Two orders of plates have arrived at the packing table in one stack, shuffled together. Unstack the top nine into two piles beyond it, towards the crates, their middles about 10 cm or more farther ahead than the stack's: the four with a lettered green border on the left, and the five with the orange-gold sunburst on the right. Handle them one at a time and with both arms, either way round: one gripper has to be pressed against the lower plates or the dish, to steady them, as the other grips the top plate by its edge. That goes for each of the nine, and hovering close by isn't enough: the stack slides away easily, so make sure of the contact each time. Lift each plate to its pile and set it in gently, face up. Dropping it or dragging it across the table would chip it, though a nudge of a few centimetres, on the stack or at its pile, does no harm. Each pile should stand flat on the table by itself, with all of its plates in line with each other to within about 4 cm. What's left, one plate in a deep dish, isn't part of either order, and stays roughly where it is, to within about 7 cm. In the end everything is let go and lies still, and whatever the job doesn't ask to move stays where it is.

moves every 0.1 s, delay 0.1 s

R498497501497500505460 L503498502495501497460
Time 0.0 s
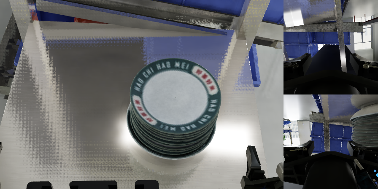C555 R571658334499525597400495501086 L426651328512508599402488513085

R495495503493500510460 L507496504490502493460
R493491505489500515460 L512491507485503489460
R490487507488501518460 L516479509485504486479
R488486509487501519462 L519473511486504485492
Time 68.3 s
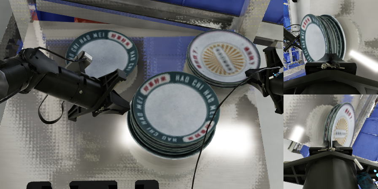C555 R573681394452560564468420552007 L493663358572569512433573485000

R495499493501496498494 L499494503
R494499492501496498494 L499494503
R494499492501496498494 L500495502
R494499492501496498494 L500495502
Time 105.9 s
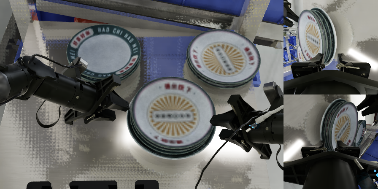C555 R547672352436566539446425537029 L490671360571569514433572483030

L507492498500502497500
L506492498501503498500
L506492498501503498500
L506492498500502498500
L506492499501502498500
L506492499501502498500
L506492498501503498500
L506492498501502498500
L506492499501502498500
L506492498501502498500
L506492499501502498500
L506492499501502498500
L506492498501502498500
L506492499501502498500
L506492499501502498500
L506492499501502498500
L506492499501502498500
L506492499501502498500
L505493498500502498500
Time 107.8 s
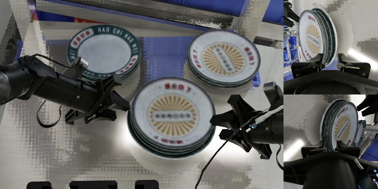C555 R547672352436566539446425537029 L491670360571569514433572484030

L504495498
L502497498
L502498499
L502498499
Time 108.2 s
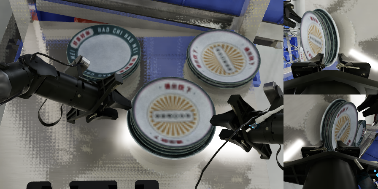C555 R547672352436566539446425537029 L491669360572568514433573485030

L502498499
L501498499
L501498498
L501498498
L501499499
R499501501 L504499499500501499470
R498501502 L507499500500501499470
R498502502 L510500500500500499485
R498503503 L512500501
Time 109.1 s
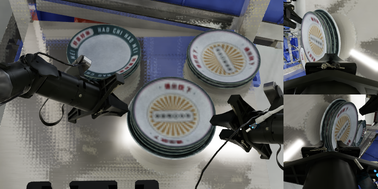C555 R547672352436566539445425537029 L493669360572568513433573486000

R497504504 L512501503
R497505504 L512501504
R499505504 L511501504
R500504503 L510500502
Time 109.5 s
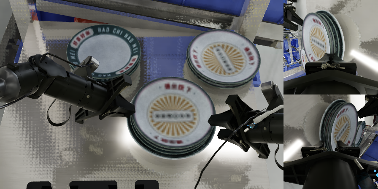C555 R546672353435566539445425536029 L497670360572568512433573486000

R500504503 L510501502
R500504502 L511503502
R500504502 L511504502
R501503502 L509505501
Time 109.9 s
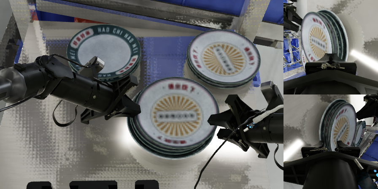C555 R546672353435566539445425536029 L500670360572568513434574486000

R501503502 L504506501
R500503502 L499508500
R500503502 L498510500
R501503502 L497512499
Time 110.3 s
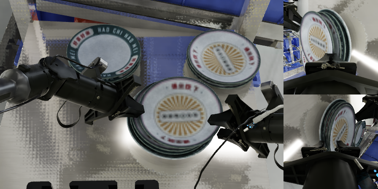C555 R546672353435566539445425536029 L501670360573567514435574485000

R500503502 L497512499
R500503502 L496511499
R501503502 L496511500
R501503502 L496511499
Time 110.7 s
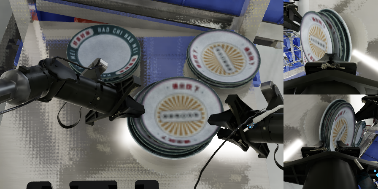C555 R546672353435566539445425536029 L501670360574566514435575486000

R501503502 L496511499
R500503502 L496511499
R500503502 L496511499
R500503502 L496511499
R500503502 L496511499
R500502502 L496510500
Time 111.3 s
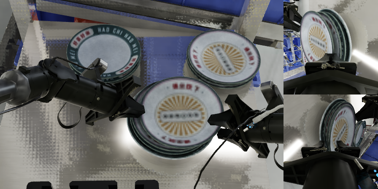C555 R546673353435566539445425536030 L501670360574566514436575486000

R500502501 L496509499
R500502501 L496509499
R500502501 L496509499
R500502501 L496509500
R500502501 L496509499
R500502501 L496509499
L496509499
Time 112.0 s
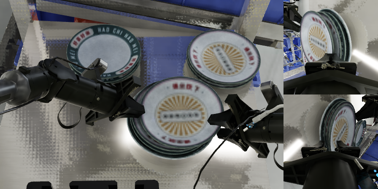C555 R546673353436566539445425537030 L501670360574566514436575486000

L497509499
L496509500
L496509500
R500500499500501500471 L496509499
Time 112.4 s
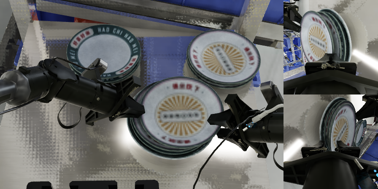C555 R546673354436566539445425537030 L501670360574566514436575486000

R500500499500501500471 L496509499
R500501499500500500485 L496509500
R500501499499501501492 L496509499
R500500499499501501492 L496509499
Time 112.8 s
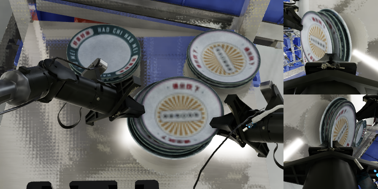C555 R546673354436566539444425535008 L501670360574566514436575486000

R500500499499501501493 L496509500
L496509500
L496509499
R502491498499501502493 L496509499
R504481497500501503493 L496509499
R506471499501502505493 L496509499
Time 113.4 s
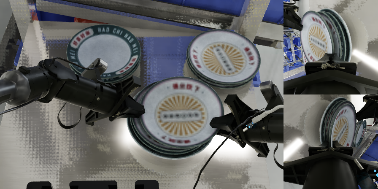C555 R546672353436566539445425536008 L501670360574566514436575486000

R509464504503502505493 L496509499
R511463518504504506493 L497508499
R512465530504505506493 L497507499
R508474525504504504493 L497507499
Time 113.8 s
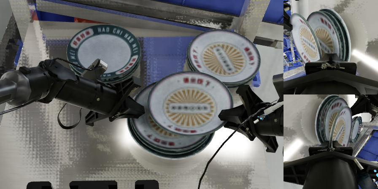C555 R550664357435563543450422538008 L501671360574566514436575485000

R510481528503505504493 L497506499
R514485532503507503493 L497506499
R516486535503508503493 L497506499
R520486540504510502493 L497500499
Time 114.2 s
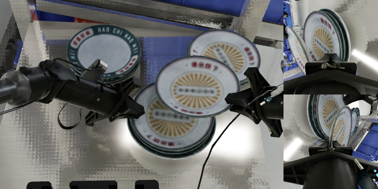C555 R554663365437562545453422542008 L501671360574566514435575485000

R523488542505511502493 L497494499
R524488542505512501493 L498489500
R525491542505512501493 L499481500
R525492542505512500493 L499473500
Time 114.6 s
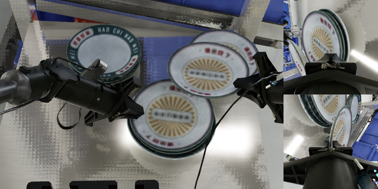C555 R561665377441563552458422547008 L500671360572568513434573484000

R522492538505510500493 L499471500
R522497536505510499493 L493473499
R520500533505509499493 L489473499502501497500
R515496526506507499493 L490475500502501496500
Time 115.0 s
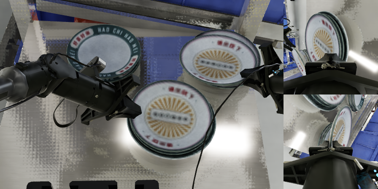C555 R567672386447564556464423553008 L498668359570570512432571483000

R510496520507504498493 L491487500502501496500
R507496515507502498493 L492496500503501497500
R505496511507500497493 L494497500503501497500
R504496508506499497493 L497496502503500496500
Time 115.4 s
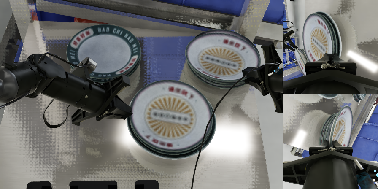C555 R569676390449562559468422554008 L493671358570571511431571483000

R503496506506499497493 L499496505503500496500
R503496505505499497494 L500496505503500496500
R502497503504500497494 L500496505502499496500
R502496502503500497494 L501493505502499496500
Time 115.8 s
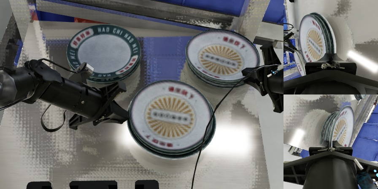C555 R570677392449561560467421552007 L492674358571570511432571484000

R502498501503500497494 L503490505502499497500
R503501501503500497494 L503487505502500497500
R503503500502500497494 L504487504502500497500
R503503500502500497494 L504486504502500496500
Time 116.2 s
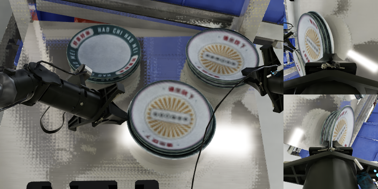C555 R570678392449560562467420551007 L492675358570570512432571484000

R502502499501500497494 L504486503502500496500
R502501498501499497494 L504486503502500497500
R502501498500499497494 L504487503502500497500
R502501498500499497494 L504486503502500497500
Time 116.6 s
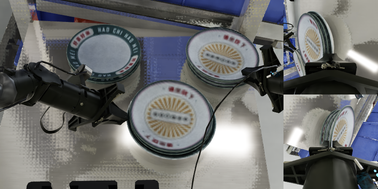C555 R570678392449560562468420550007 L492675358570570512432571484000

R502501498500499497494 L503486504502500497500
R502501498500499497494 L503486504502500496500
R502501498500499497494 L504486503502500496500
R502501498501499497494 L504486503502500497500
R502501498500500497494 L504486503501500497500
R501501497500499497494 L504486503501500497500
R502501497500499497494 L504486503502500497500
R502501498500500497494 L504486503502500497500
R502501498500499497494 L504486504502500497500
R502501497500499497494 L503486504502500496500
R502501497500500497494 L503485503502500496500
R502501498500499497494 L504486503501500497500
R502501498500499497494 L505485503501501497500
R502501497500500497494 L504485503502500496500
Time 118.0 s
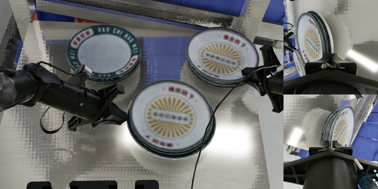C555 R570678393449560562468420550007 L492675358570570512432571484000

R502501497500499497494 L504485503502501496500
R502501497500499497494 L505485503502501496500
R502501498500500497494 L505485503502500496500
R501501498500499497494 L505485503502501496500
R502501497500499497494 L505485503502500496500
R502501497500500497494 L505485503502500496500
R502501498500500497494 L504485503501500496500
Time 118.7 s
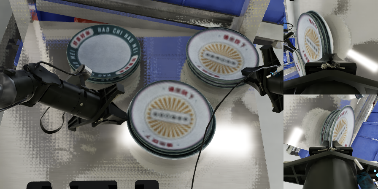C555 R570678393449560562468420550007 L492675358570570512432571484000

R502501497500499497524 L504485503502500497500
R503501497500500497524 L504485503502501497500
R502500498501499497516 L504485503501501497500
R500494498502498497500 L504485503502500497500
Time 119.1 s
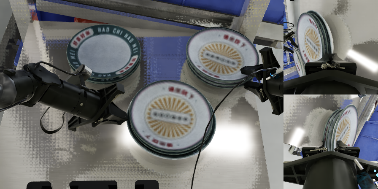C555 R571681392450561561468421553029 L492675358570570512432571484000

R499491499503498497500 L505485503502501496500
R499491499503498497500 L505484504502500496500
R500490499503498497500 L504484504502500496500
R503486493503498497500 L505485503501500496500
R506482488503498497500 L505485503501500496500
R503479475502495497500 L505485503501500496500
R500477465502492497500 L505484503502500496500
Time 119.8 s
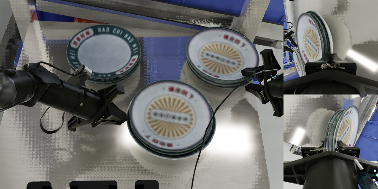C555 R572679389451562561467422553030 L491675358570570512432571484000

R492480458501489497500 L505484503502500496500
R486484456501487497500 L505485503502501496500
R484486460501488497500 L504486503502501497500
R481489461501488497500 L504486502502501497500
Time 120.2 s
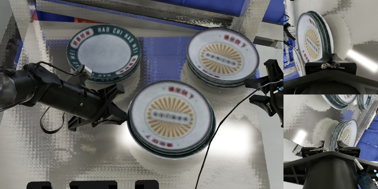C555 R569676377446564555461423550030 L492675358570570512432571484000

R478491460501487497500 L505486502501501497500
R478492463502488497500 L504486502501501497500
R475494464502488498500 L504486502502501497500
R472496465502489498500 L504487501502501497500
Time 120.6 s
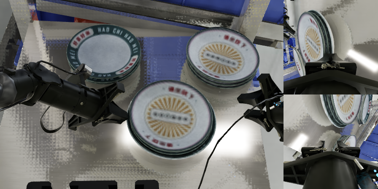C555 R563675366442565549454424547030 L492675359571570513432572484000

R472497467502489498500 L504487501502501497500
R474498472501490499500 L504487501501501497500
R478498478501491499500 L504488502501501497500
R481499481501492499500 L504487501501501497500
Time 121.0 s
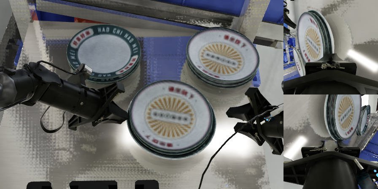C555 R555675357439565544450425543030 L492675359571570513432572484000

R484499484501493499500 L504487501501501497500
R487499486502494499500 L504487501501501497500
R491499489502495498500 L504487501502501497500
R491500492501496498500 L504488501502501497500
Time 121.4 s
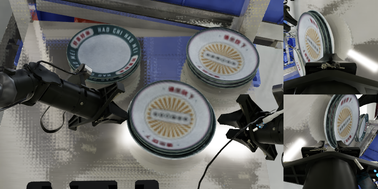C555 R551675354436565541449424540030 L492674359571570512432572484000

R491500494501497499500 L504487502502501497500
R491500495501497499500 L503488502501501497500
R491500495 L503487502501501497500
R493499497 L504487501501501497500
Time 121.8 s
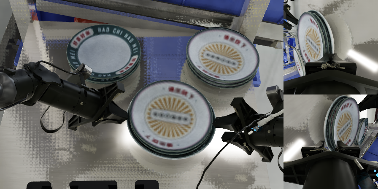C555 R548675352436566540447425539030 L492674359571570512432572484000

R496499498 L504488501501501497500
R498498498 L504488501502501497500
R499498498 L504488501502501497500
R499498498 L504488501501501497500
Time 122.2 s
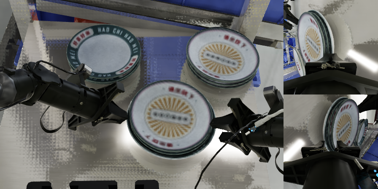C555 R547675352436566540446425538030 L492674359571569512432572484000

R499499498 L504488501501501497500
R499499498 L504488501501501497500
R499499498 L504488501502501497500
R499499498 L504488501501501497500
R499499498 L504489501
R499499498 L504489502
R499499499 L503489501
L503490501
